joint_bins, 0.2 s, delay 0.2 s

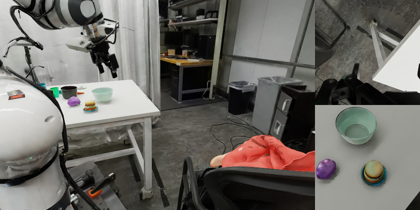R joints 12 -27 34 -143 15 135 26, 352 -334 303, 14 -24 -96, 97 21 9, 88. Camera -383 -33 465, 73 -57 -37, -62 -79 0

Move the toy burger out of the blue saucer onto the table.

128 144 135 135 120 136 123 255
